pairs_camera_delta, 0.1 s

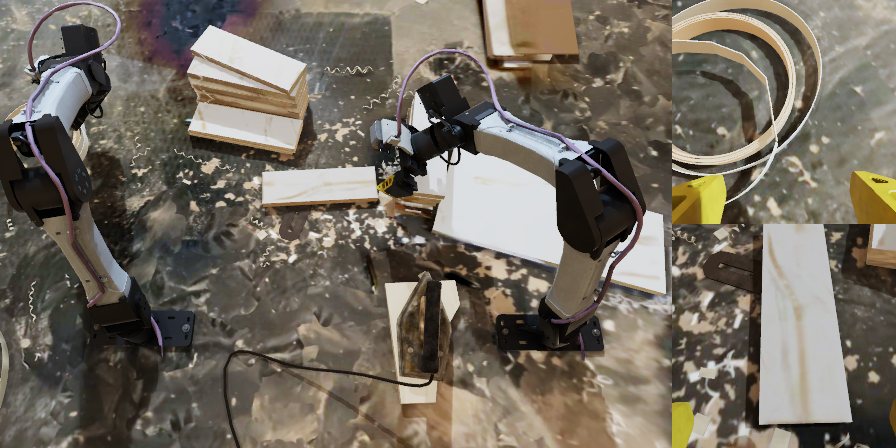R 91 -118 977, -75 30 59, -5 -91 40, 94. L -561 -255 1040, -61 5 79, 38 -85 35, 61. Camera 962, -1 -39 -92

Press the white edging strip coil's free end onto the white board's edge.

R: position x=+0 y=+0 z=+0 rotation rx=+0.0 ry=+0.1 rz=+0.0 grip=+1 | L: position x=-18 y=+5 z=+10 rotation rx=+0.7 ry=-6.4 rz=+0.6 grip=-20
